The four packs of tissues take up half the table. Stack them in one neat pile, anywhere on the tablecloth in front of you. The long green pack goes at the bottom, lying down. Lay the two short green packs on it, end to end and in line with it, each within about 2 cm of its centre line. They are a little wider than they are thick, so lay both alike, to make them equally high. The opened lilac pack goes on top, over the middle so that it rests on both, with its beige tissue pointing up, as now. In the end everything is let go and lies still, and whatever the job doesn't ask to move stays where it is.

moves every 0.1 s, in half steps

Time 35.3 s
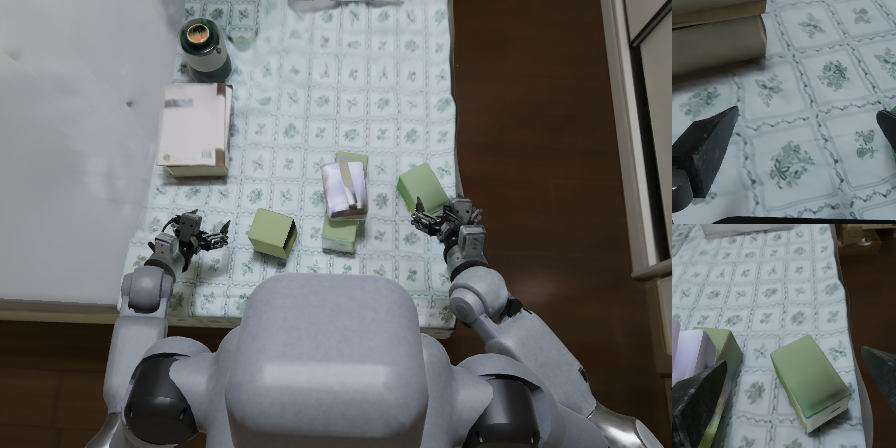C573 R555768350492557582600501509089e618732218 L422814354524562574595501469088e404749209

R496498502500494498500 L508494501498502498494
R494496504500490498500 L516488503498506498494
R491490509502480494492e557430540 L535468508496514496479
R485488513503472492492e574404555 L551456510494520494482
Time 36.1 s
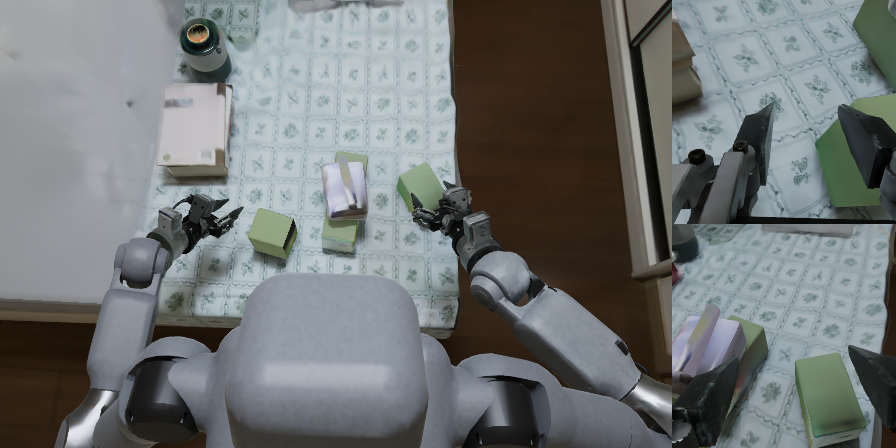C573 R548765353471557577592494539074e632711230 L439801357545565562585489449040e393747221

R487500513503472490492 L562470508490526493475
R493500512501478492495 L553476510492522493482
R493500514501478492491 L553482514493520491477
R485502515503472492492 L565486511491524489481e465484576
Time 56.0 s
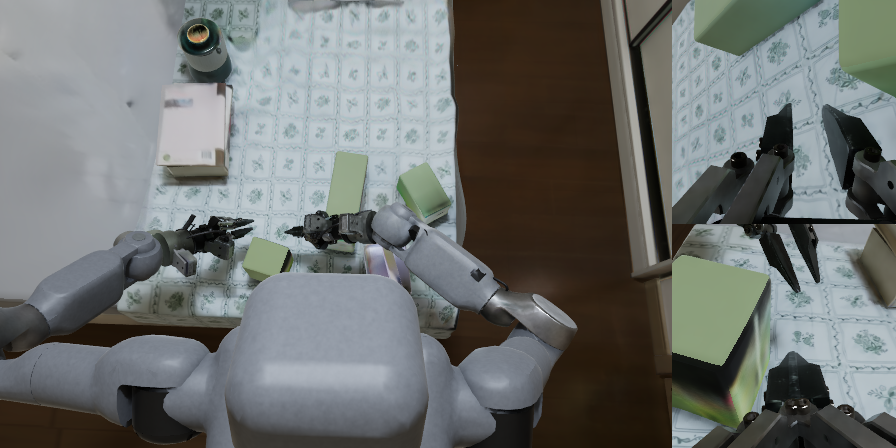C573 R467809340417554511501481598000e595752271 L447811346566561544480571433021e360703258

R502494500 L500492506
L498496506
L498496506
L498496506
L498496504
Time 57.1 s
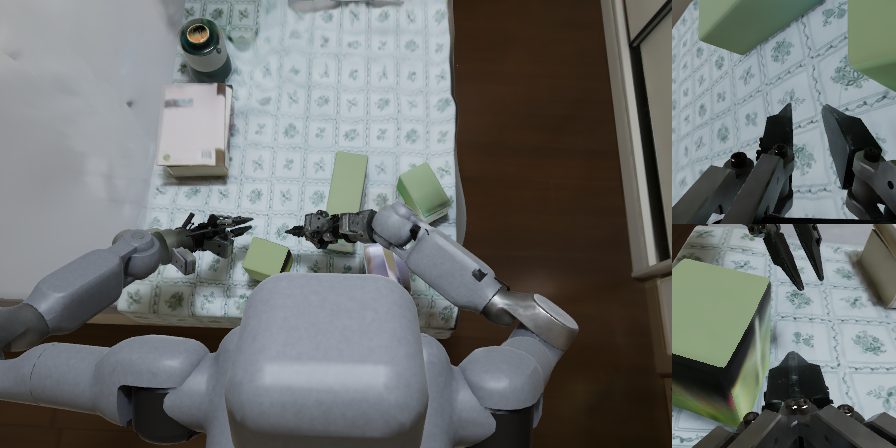C573 R467808340417555511501482598000e596752271 L446810347566560544480571433021e360702258

R505458490497498492500 L470498506
R509440483497496488500 L464494505
R517456461499494488500 L458484495
R524486444499496486500 L457474485
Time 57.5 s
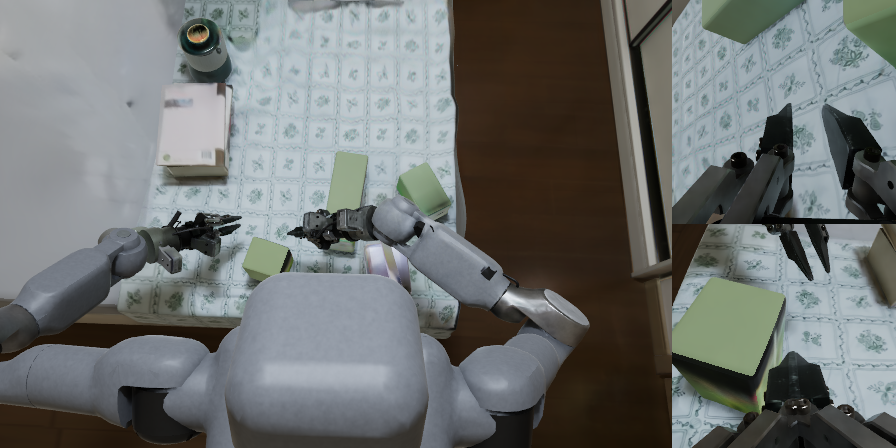C573 R470800335422562508498485599000e600749273 L438808347566560545480572433021e359698256

R525506436495496486500 L463474479
R518510439495494490500 L481480457502496504500
R518514449497496490500 L492484437503492508500
R517518455499498492500 L505490424501492508500
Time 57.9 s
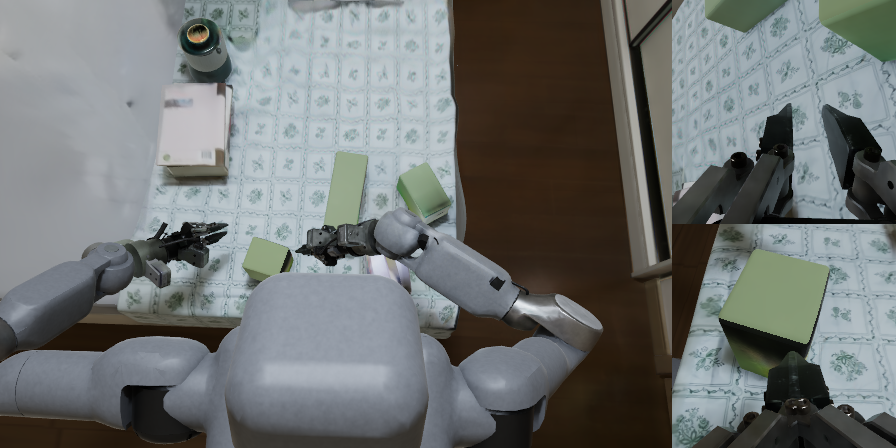C573 R475802325427569505495487599000e604746270 L432803340560562550480572434021e358687252

R508510468 L510492449500496504500
R505510480498498496500 L511496457498498504500
R503508486 L505496462500494506500
R501504488 L507498458500496504500
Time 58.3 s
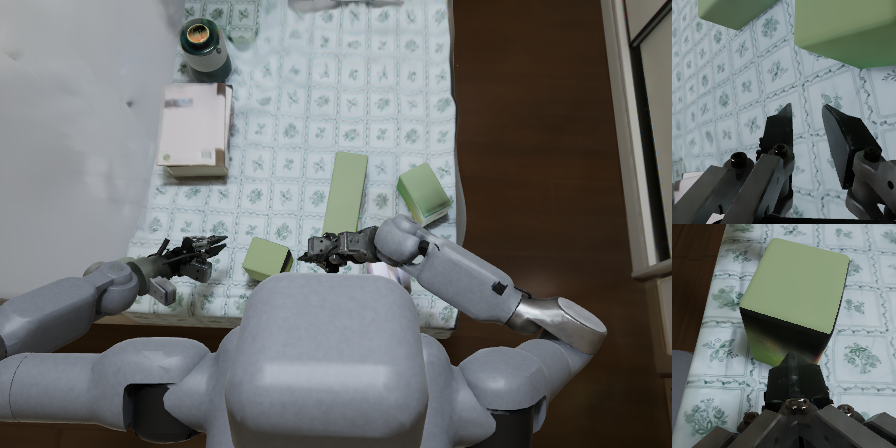C573 R476803322429570504494488599000e605746269 L433802332556564552479572434021e357680250

R503504490 L508498465500498502500
R503506490 L506500474500498502500
R503506490498498498500 L506500478500498502500
R501504492 L503500484
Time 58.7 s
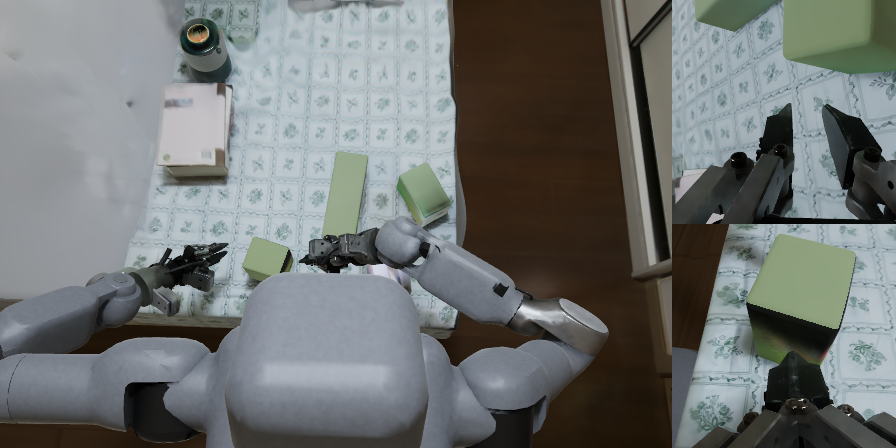C573 R477803320429571503493489599000e606745268 L434801328554565554479572434021e357677249

L503500484500498502500
L501500482
L506500478500498502500
L501502482
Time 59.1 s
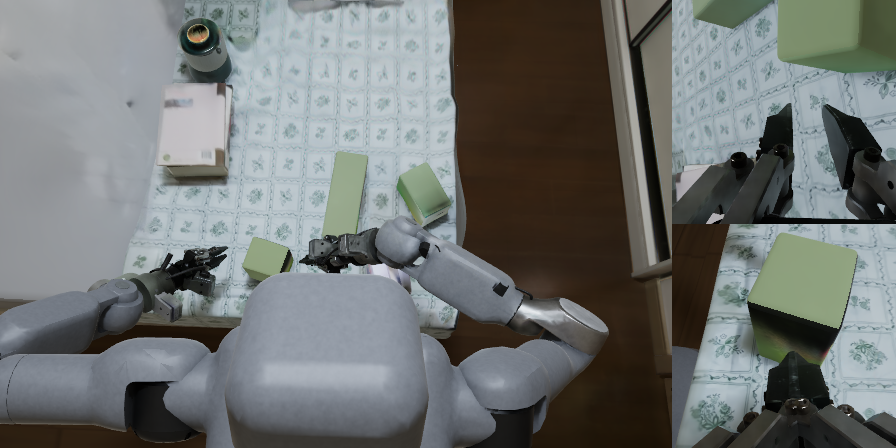C573 R477804320430571503493489599000e606745269 L434801326551566555479572434021e358676249

L505500486
L500502494
L500502496
L500502496
L500502496
L500502496
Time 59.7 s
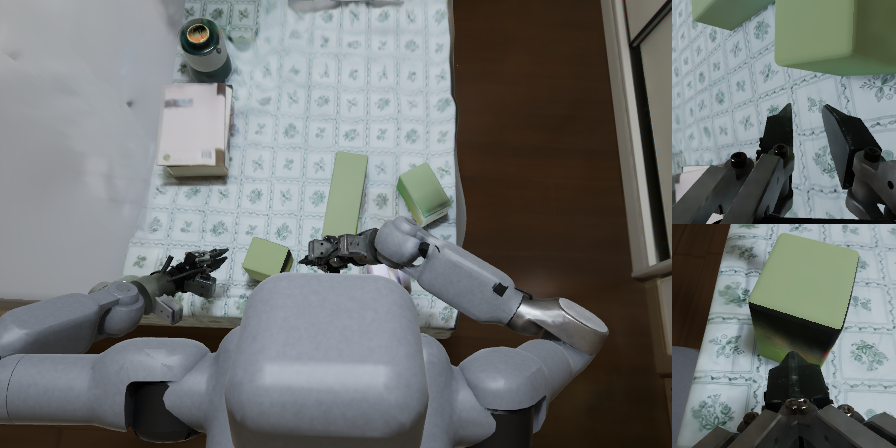C573 R476804320430571503493489599000e606745269 L434801325552566555479572434021e358676249

hold
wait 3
R496508500 L502510502
R492516499 L506520506
R482536499500502500500 L511542513
